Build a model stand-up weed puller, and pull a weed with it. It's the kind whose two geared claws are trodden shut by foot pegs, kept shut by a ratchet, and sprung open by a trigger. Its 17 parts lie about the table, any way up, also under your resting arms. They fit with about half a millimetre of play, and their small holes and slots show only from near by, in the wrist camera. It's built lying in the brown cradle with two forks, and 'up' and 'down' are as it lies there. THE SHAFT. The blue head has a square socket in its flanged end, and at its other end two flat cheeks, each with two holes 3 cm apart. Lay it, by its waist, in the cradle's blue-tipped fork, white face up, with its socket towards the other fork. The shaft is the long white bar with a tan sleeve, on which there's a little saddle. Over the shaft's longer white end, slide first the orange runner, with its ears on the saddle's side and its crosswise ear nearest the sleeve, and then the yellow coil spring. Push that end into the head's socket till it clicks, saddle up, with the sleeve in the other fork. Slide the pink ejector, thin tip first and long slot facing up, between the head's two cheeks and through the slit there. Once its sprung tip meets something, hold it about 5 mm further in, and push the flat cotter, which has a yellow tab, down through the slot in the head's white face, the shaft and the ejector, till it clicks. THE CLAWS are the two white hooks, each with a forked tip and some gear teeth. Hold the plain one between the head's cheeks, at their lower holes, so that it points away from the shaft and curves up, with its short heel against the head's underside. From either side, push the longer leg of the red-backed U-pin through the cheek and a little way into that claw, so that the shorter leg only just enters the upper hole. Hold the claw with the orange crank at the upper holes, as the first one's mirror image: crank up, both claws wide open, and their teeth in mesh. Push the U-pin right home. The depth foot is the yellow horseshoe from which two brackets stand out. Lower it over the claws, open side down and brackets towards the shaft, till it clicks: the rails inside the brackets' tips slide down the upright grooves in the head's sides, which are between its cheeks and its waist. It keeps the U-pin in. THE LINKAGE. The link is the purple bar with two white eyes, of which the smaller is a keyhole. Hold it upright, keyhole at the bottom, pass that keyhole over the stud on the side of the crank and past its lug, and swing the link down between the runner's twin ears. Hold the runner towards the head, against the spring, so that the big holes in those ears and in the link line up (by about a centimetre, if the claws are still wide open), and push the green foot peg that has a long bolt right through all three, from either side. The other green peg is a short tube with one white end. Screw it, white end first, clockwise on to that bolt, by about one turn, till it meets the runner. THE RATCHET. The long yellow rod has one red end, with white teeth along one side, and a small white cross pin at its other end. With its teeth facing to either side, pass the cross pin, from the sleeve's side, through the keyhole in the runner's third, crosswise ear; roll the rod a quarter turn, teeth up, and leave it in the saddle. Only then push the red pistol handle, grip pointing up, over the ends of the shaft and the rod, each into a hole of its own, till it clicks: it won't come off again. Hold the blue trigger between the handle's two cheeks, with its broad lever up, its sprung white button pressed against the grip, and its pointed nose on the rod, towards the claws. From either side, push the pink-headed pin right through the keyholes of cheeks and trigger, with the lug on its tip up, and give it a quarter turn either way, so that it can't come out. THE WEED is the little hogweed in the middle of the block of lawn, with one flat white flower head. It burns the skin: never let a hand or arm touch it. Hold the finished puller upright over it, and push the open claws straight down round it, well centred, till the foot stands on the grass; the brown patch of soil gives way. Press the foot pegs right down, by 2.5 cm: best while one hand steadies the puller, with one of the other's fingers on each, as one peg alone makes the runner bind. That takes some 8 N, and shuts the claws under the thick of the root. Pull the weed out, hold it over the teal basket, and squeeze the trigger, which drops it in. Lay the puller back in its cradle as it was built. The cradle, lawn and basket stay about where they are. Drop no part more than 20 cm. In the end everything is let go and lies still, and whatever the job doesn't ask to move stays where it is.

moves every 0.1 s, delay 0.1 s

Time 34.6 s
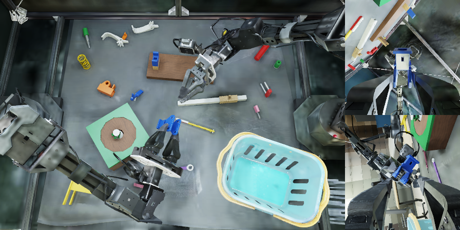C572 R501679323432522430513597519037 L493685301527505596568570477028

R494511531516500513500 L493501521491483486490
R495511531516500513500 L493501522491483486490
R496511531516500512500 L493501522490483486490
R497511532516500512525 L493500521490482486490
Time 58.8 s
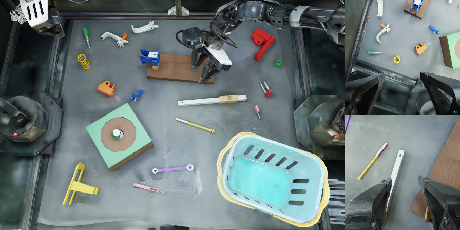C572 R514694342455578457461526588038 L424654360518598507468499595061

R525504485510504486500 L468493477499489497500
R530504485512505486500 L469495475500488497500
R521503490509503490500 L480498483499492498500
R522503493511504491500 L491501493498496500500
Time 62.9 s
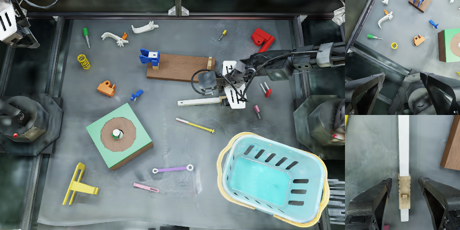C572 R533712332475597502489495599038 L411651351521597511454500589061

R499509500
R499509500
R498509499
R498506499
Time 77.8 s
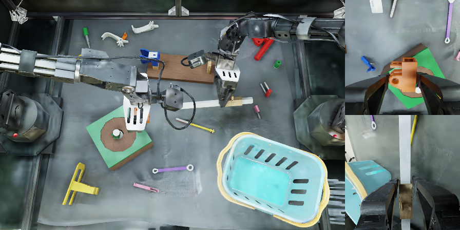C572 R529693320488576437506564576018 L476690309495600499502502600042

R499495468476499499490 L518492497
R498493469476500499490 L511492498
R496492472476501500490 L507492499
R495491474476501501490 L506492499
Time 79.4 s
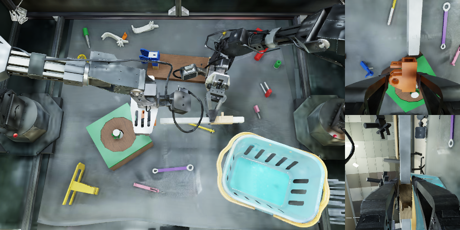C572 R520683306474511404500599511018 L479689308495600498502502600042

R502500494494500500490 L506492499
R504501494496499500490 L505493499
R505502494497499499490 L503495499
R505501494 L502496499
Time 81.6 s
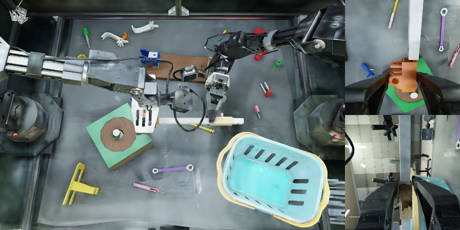C572 R519682305473505404499600506018 L481687308497600499501501600042

R502501498
hold
hold
hold
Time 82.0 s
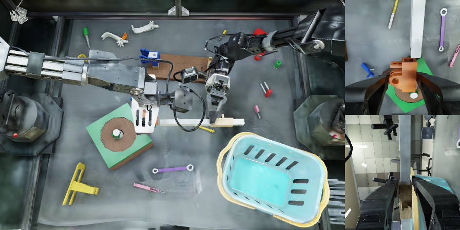C572 R520682304474504404499600505018 L481687308498600499501501600042

hold
L501499497501499499490
L502499494501499498490
L502499493502499498490
L500500496
hold
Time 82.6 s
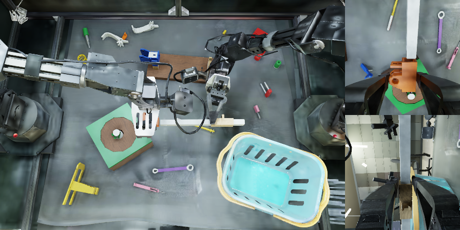C572 R520682304474504404499600505018 L482686306500600500500500600042

hold
L499502501
L499502501
L498502501
L498502501
L498502501
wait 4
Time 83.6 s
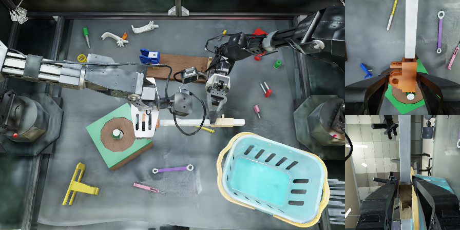C572 R520682304474504404499600505018 L481687306500600500500500600042

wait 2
L502499500
L504498499
L504498499
L504498499
L503500499
L504500499
L504500499
L504500499
L504499499
L504500499
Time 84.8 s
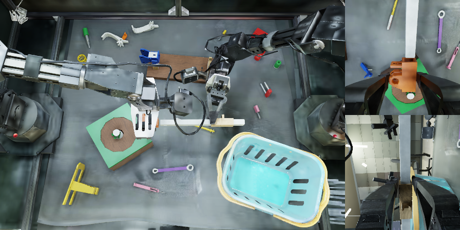C572 R520682304474504404499600505018 L481686306500600500500500600042

L502501499
L502501499
L502501499
L502501499
L502501499
L502501499
L502501499
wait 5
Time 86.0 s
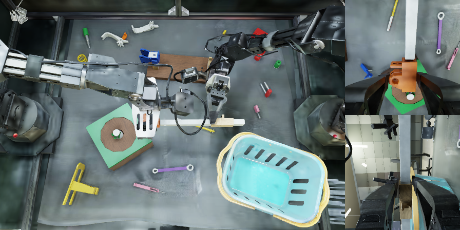C572 R520682304474504404499600505018 L482686306500600500500500600042

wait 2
L502500500
L503500500
L505500500
L506500500
L507500501
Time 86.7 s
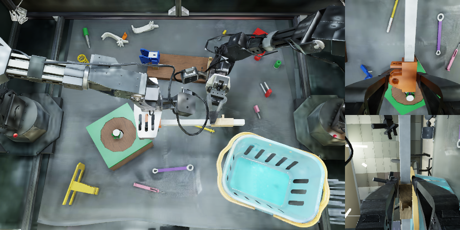C572 R520682304474504404499600505018 L483686305500600501500499600042

L508500501
L507500501
L507499501
L508499501
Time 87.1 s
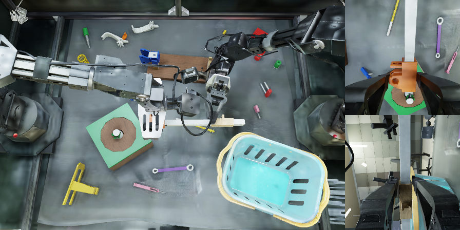C572 R520683304474504404499600505018 L486686305500600501500499600042

L507500501
L507500502
L507500502
L507500501
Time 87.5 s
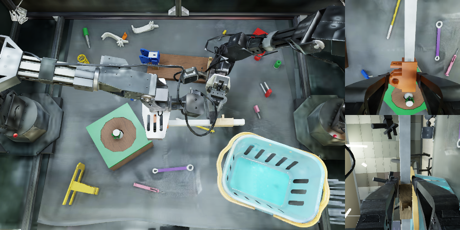C572 R520683304474504404499600505018 L488686305500600501500499600042

L507500502
L507500502
L507500501
L507500502
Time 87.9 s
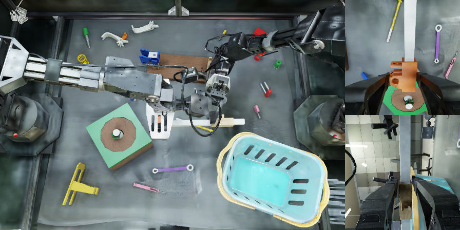C572 R520682304474504404499600505018 L491686305500600501500499600042

L508500502
L507500502
L507500502
L508500502
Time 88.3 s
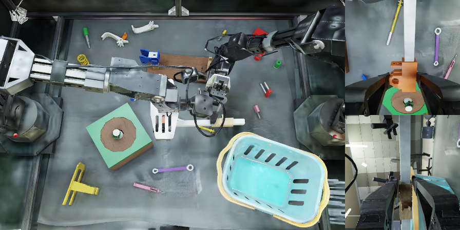C572 R520683304474504404499600505018 L493687305499600501500499600042

L500500500
R498500501 L500500500500500500490
R498500501
hold
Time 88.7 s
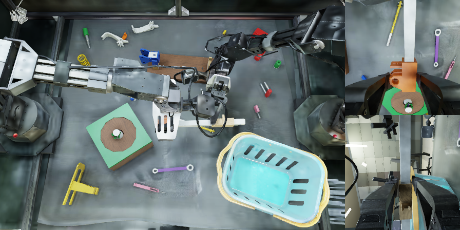C572 R520683304474504404500600505018 L494687305499600501500499600042

L502499501
L504499501
L506499501
L506498501
L507498502
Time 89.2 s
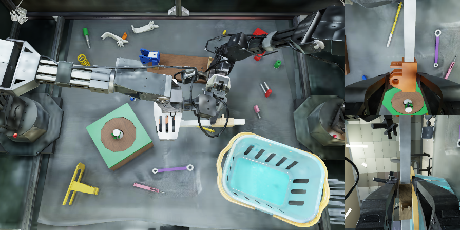C572 R520683304474504404499600505018 L495687305498600501500499600042

L508498502
L506497501
L504498501
L502498501
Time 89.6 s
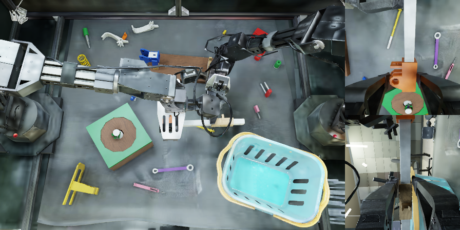C572 R520682304474504404499600504018 L497686305498600501500499600041

hold
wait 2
L501499501500500499514
L500499500500500500509
L500499500500500500507
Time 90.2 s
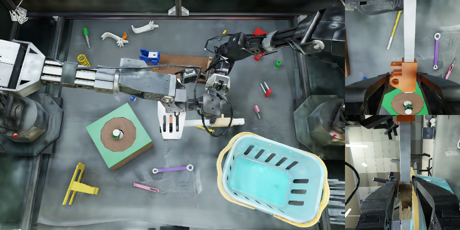C572 R520682304474504404499600505018 L497686305498600501500499600046

hold
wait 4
L500485500
L499471500
L486470501
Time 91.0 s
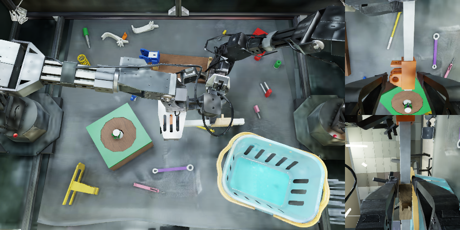C572 R520682304474504404499600505018 L497684305498600501500499600050

L472474502
L468477502
L466488511499496501500
L465498521498492503500
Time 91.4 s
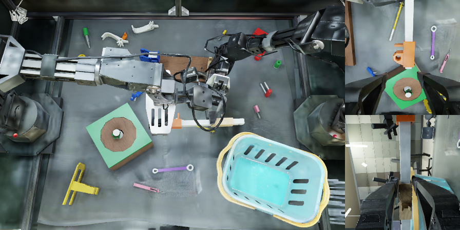C572 R520682304474504404499600505018 L490676305498600501499499600050

L467501526498490503500
L473502533498486504500
L478504536497483505500
L484504529497486505500
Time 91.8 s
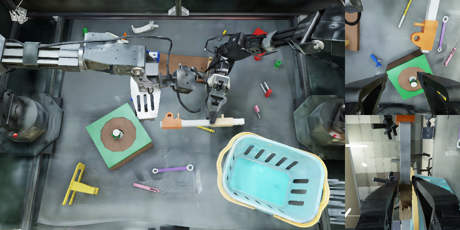C572 R520682304474504404499600505018 L480676314494600498488502599050

L482504530497485506500
L480504531497483506500
L482504525497486505500
L480504528496485505500
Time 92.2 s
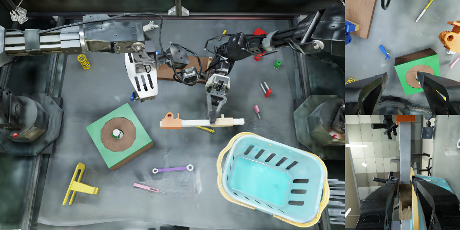C572 R520682304474504404499600505018 L475677326489599493470504595050

L477504529496483506500
L481503523497486505500
L478503524496485506500
L475503525495483506500
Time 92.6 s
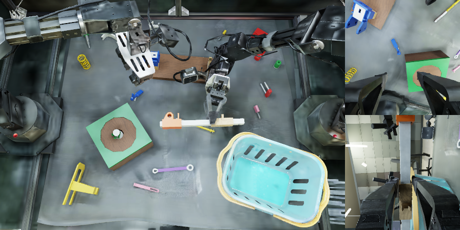C572 R520682304474504404499600505018 L470678336486598487454505589050

L479504519496487505500
L477504522496485505500
L474503522494483506500
L468503526493479507500
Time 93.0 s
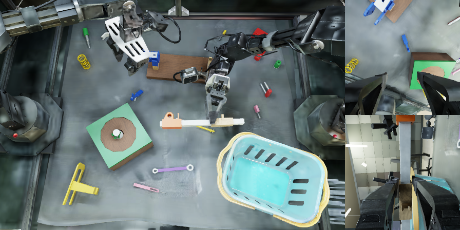C572 R520682304474504404499600505018 L463678344484597480439507579050

L465503528493477507500
L465503524492478506500
L465502521492479506500
L464502519491479506500
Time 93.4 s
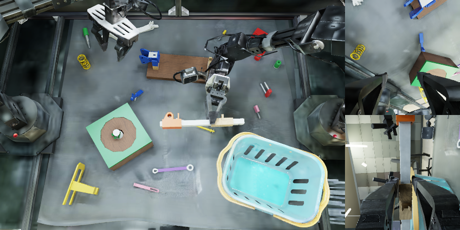C572 R520682304474504404499600505018 L452679354485593468421508561050

L464502517491478506500
L464501515491478505500
L465500513490479505500
L465500511490479504500
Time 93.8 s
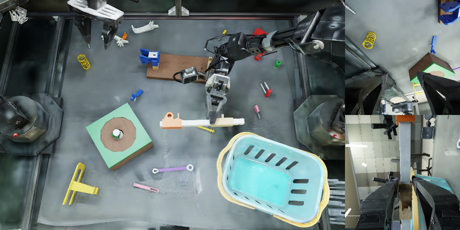C572 R520682304474504404499600505018 L440679362489589456408508538050

L465499509490479504500
L465499508490478504500
L466498506489478504500
L466498504489478503500
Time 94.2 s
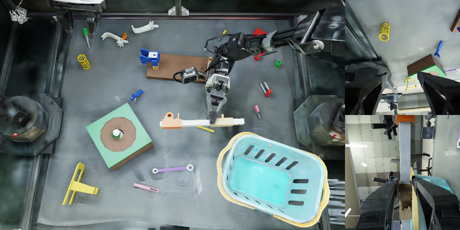C572 R520682304474504404499600505018 L428678367499584446401507512050

L467497503489479502500
L467497501489479501500
L468497500489479501500
L470500501489479501500
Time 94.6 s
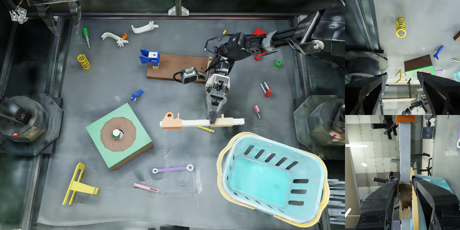C572 R520682304474504404499600505018 L417677369512577438401505487050

L472503503489479500500
L482516509491484500500
L491528515492488500500
L498530515493492500500
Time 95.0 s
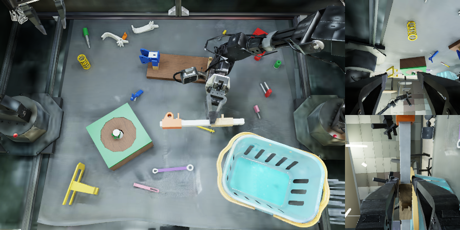C572 R520682304474504404499600505018 L408680373526572435406503465050

L503531517496495500500
L505530518498497500500
L506528516
L506524512
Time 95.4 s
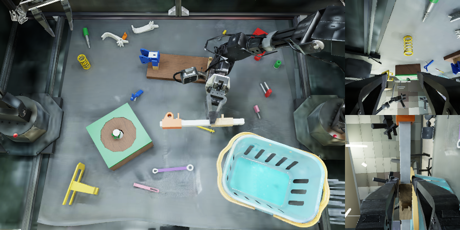C572 R520682304474504404499600505018 L409690379530569434408501460050

L505519509
L500500500500500500500
L500500500
L500502499
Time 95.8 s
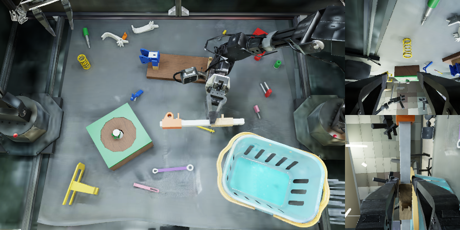C572 R520682304474504404499600505018 L408691380530570435409502459050

L500502499
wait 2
L499503484
L499505470
L494502460
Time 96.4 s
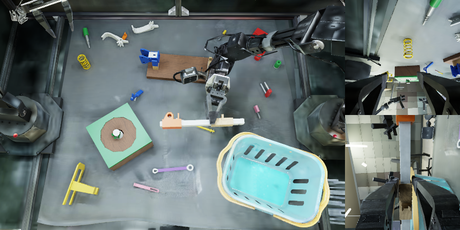C572 R520682304474504404499600505018 L408692377530569435409501459050

L489499458
L486498459
L488500465502507500500
L490501471504513500500
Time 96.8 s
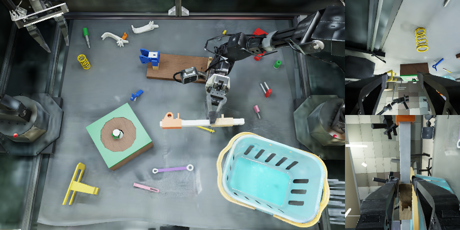C572 R520682304474504404499600505018 L405692365529570435408502461050

L496501482505518501500
L501502490505520501500
L504502496505521500500
L505501499505521500500
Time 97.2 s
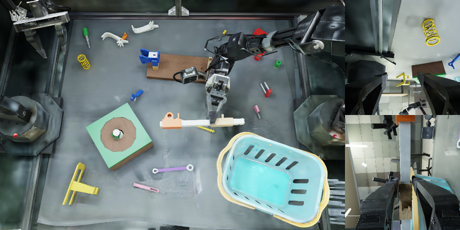C572 R520683304474504404499600505018 L404693360515574434402504481050

L506500502505521500500
L507500504505521500500
L508500504505521500500
L507500505505521500500
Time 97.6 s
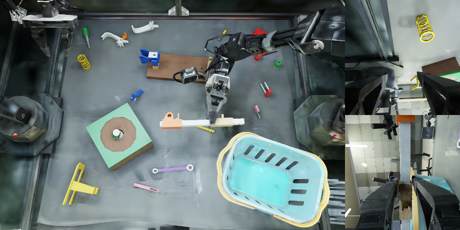C572 R520683304474504404499600505018 L407693361499578437400505507050

L508500505505521500500
L509500506505521500500
L510500505505521500500
L510500505504521500500
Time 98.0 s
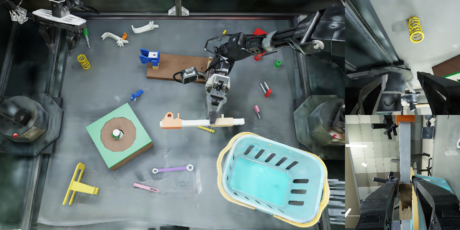C572 R520683304474504404499600505018 L411692362484582445406504533050

L514500511504521500500
L518501516504520500500
L520504523503514501500
L520505526502508501500
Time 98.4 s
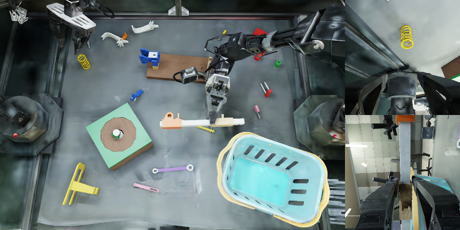C572 R520683304474504404499600505018 L417693366472584454416502555050

L516505525501503500500
L513504520
L508502513
L503506505
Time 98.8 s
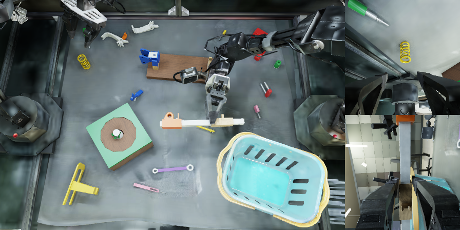C572 R520683304474504404499600505018 L422695374470585456419502559050

L499509500
L498510499
L496510496
L496510495
